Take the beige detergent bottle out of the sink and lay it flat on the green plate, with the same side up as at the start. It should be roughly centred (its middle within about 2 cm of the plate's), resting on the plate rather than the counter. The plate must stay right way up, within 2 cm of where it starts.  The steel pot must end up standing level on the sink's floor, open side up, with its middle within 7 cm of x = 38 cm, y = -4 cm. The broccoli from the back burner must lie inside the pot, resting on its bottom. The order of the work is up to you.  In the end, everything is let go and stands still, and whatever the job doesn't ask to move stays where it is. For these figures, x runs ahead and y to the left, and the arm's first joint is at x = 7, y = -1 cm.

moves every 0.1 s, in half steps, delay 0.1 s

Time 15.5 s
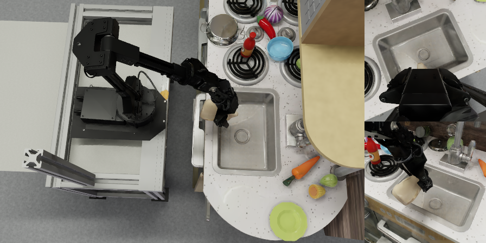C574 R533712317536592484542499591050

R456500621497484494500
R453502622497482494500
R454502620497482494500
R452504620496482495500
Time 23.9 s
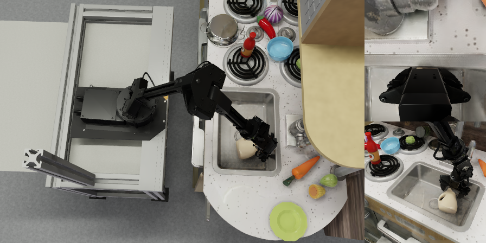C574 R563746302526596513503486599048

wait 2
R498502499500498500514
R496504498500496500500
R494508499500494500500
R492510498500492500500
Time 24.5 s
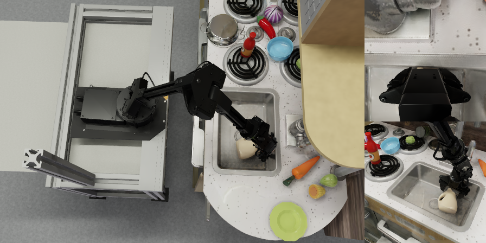C574 R563746302525596513502486599049

R493508496
R494506494
R494504494
R496502495
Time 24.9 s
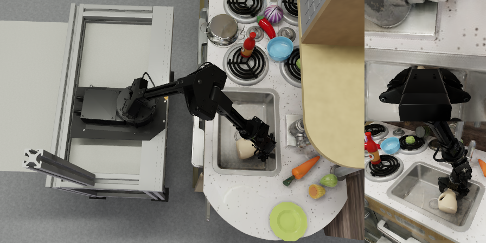C574 R562747302524596514496486599050

R497502496
R498502495
R498500495
hold
hold
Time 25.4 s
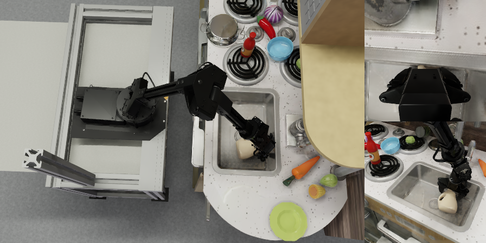C574 R562748303524596515496486599050

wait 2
R499500497500500500495
R500500500500498500495
R501500498500500500490
R500500500500500500490
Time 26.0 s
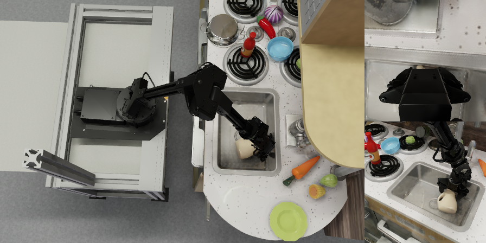C574 R562748303524596515495486599046

R498502499500500500490
R500500500500500500490
R501500498500500500495
R498500499500500500495
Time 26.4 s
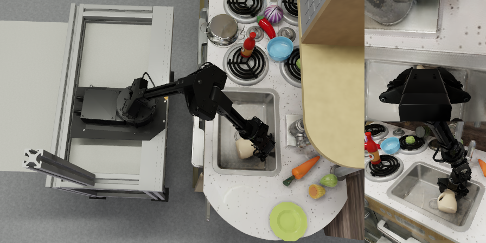C574 R562748303524596515495486599044

R500500500500500500495
R502500501500500500505
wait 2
R498490499
R499480497
R499452497
R494434494
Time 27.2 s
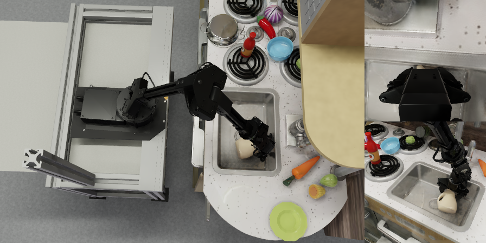C574 R561747303524596515496486599044

R501412494
R501410494
R500420491
R503430490
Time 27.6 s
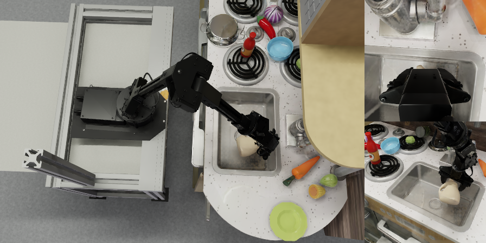C574 R560734302523596515496485599044

R504450493
R505460496
R504476497
R505486498
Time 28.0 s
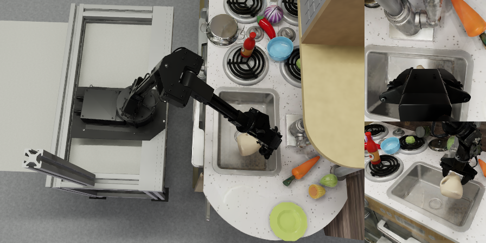C574 R559726301523596515496485599044

R504490497
R504492497
R504492497
R503490499
R503492499
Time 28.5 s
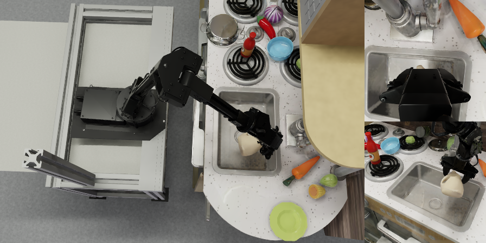C574 R560725301523596515496485599044

R502494501
hold
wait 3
R504498484500504500500
R506496467500510500500
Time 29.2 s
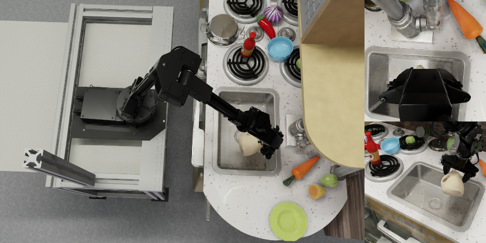C574 R560724300524596515496486599044

R514488431500520500500
R518484403500528500500
R523486385501534498500
R522490382500534500500
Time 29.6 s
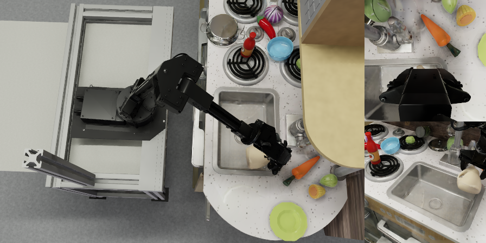C574 R564719289528595511507487599044

R526494383500534500500
R530498384502536501500
R537506388500538500500
R541512388500538500500
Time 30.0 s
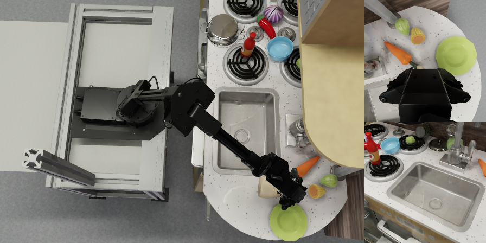C574 R571714264531595503534486593044

R542528400502534501500
R538540407500532500500
R523560444502518501500
R511574474501506503500
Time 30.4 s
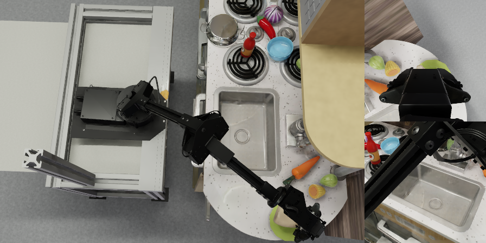C574 R580716245532595495554486583044

R505560491
R502546496
R504526502
R503520499
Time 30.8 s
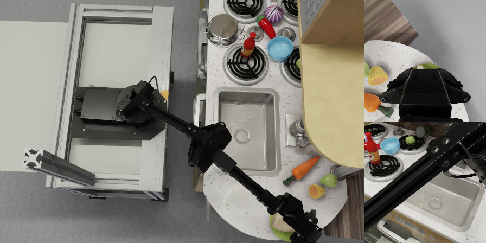C574 R580726243529596496555486582044

R504514502
R502512501
R502508501
R503510504
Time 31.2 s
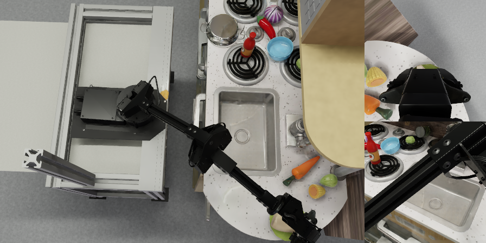C574 R580727243529596496556486582044

R502510501
R502510501
R500508500
hold
hold
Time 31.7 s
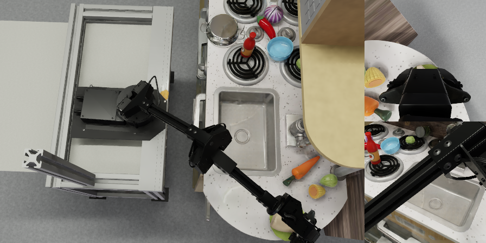C574 R580728243529596496556486582044

hold
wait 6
R500500500503500499514
R500498500500500500507
R500500500500500500505
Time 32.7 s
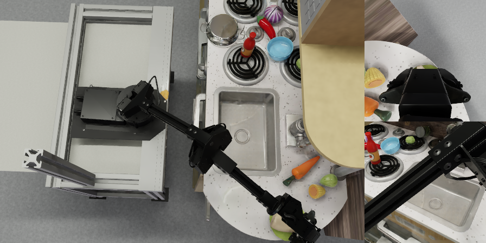C574 R580728243529595496556486582047

hold
hold
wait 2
R502488501
R503474499500500496500
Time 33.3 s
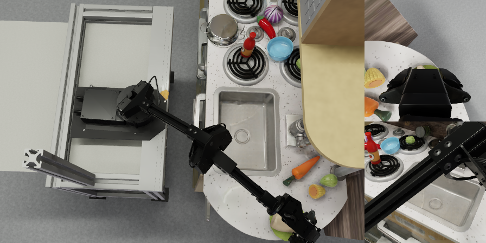C574 R580728242530595496556486582049

R499448502498500487500
R489430508498500483500
R456426531495500484500
R423438552494500490500
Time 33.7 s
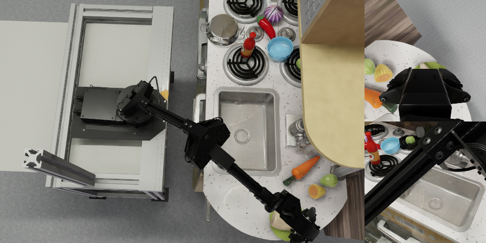C574 R579722245535594496554483582049

R410460579494498499500
R419464588491496500500
R430472597489492503500
R437478605488490505500
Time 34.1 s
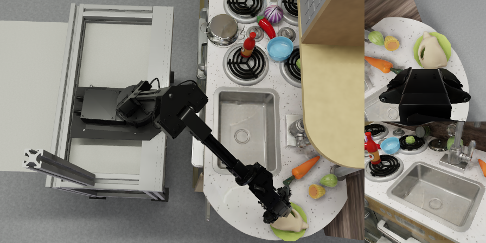C574 R562716258536593493554486583049

R443482610488486505500
R443482608489488503500
R444484609490488502500
R448486610491488500500
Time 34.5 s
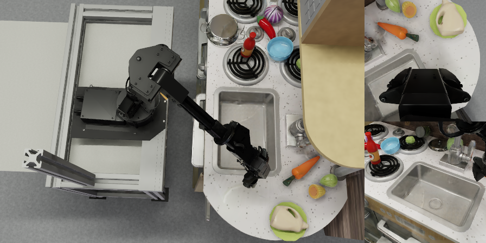C574 R549714279532594489549493587049

R450490611491488500500
R453492613492488498500
R456492617494486494500
R455494619494484494500
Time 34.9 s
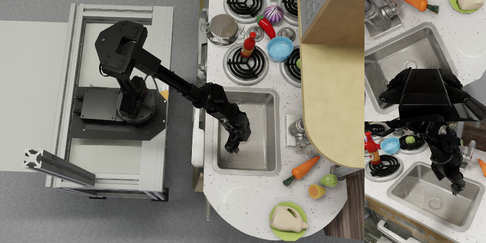C574 R539713300531594486546498589049

R455496619495484493500
R457498620495484493500
R457500620495482493500
R456502621497482494500
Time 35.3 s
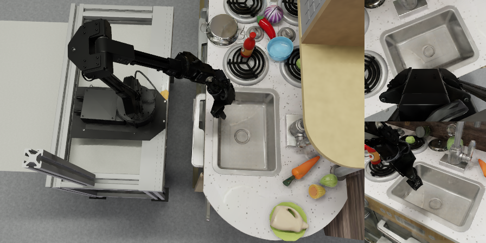C574 R531712323538591484542499591049

R454502620497482494500
R455502623497480494500
R453504622496480495500
R456504621496482495500
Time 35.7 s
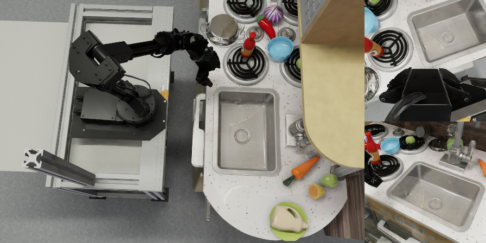C574 R523712342543589486537497593049

R460512617495484493500
R463518616495484493500
R471530609494486494500
R481538603495488493500
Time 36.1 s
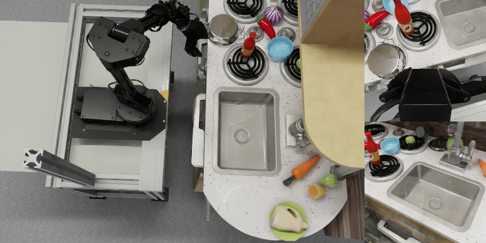C574 R515714365548587488530497596049

R490546590493490492500
R495550581493492492500
R499544565495494493500
R500536555497494494500
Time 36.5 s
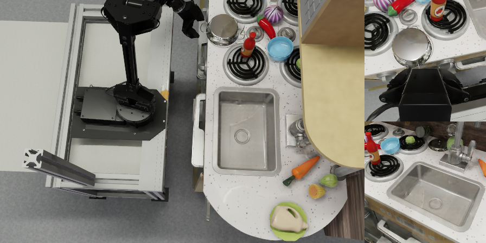C574 R513722386553584489524498597049

R499526536497496496500
R498518524
R498508512
R499502506
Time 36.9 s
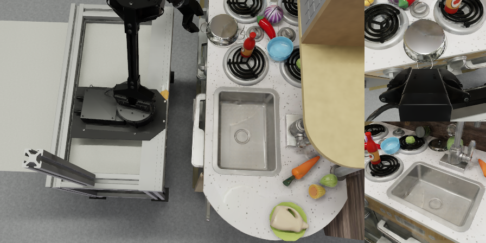C574 R513727392555583489522499598049

hold
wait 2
R504506502
R510514498
R518524496
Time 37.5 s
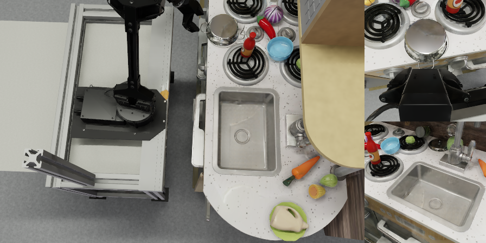C574 R514727393556582489521499598049

R525530495
R523524494
R520516492
R514508494
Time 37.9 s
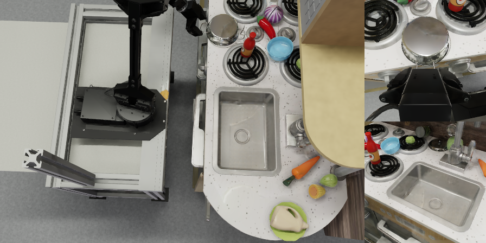C574 R516732392556582488520501598049

R514506496
R508504498
R505502498
R504500500
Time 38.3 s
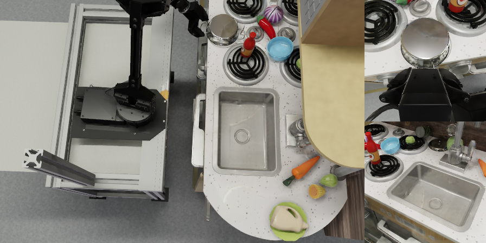C574 R518733392556582488521501598049

R504502500
R503500499
R503500499
hold
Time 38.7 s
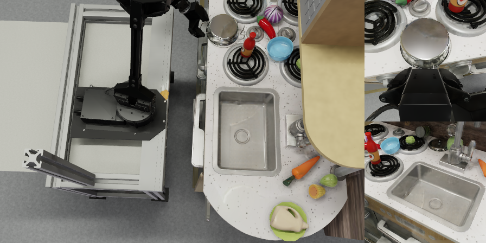C574 R518733391556582488521500598049

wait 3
R500500500500500500460
R500500500501500498460
R500500500500500500464
R500500500500498500466
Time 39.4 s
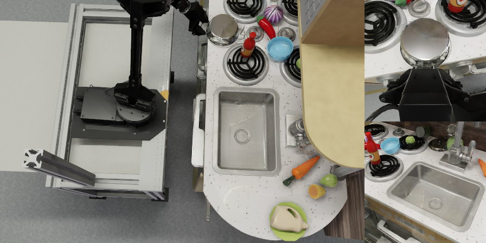C574 R518733391556582488522500598035

R500500500498500499466
R500500500500500500466
R501492498
R500482500
R499462502
R500448500
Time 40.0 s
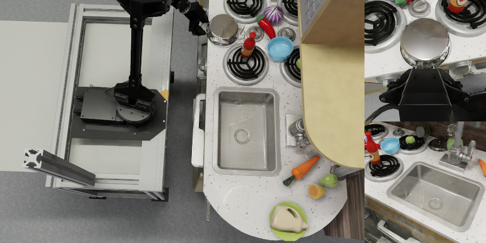C574 R518733391556582488521500598035

R501436503
R499438502
R499452502
R499464502
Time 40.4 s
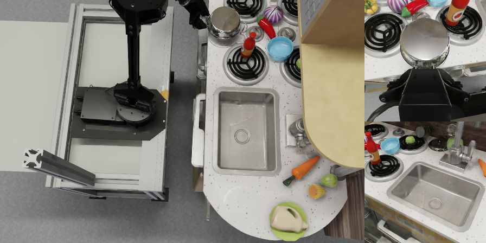C574 R518722392556582488519501598035

R499480502
R500488500
R500492500
R498494499
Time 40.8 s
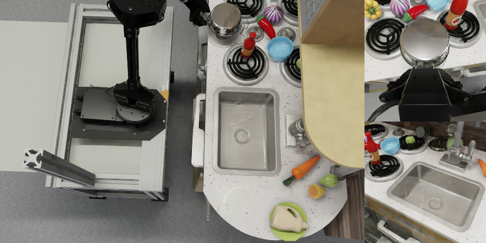C574 R518720392557582489519500598035

R498494499
R499496497
hold
hold
hold
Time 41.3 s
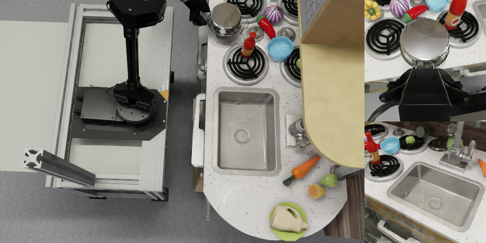C574 R518719392556582488520500598035

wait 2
R495492497502504508506
R488486493503508515500
R479470489510514528500
R470464484513520539500
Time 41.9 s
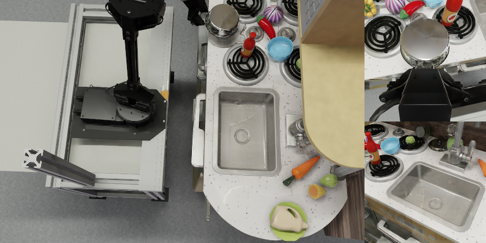C574 R516718391548587487524501597035

R479458471517526541500
R487458461520530540500
R499464438519536537500
R510470422520538535500
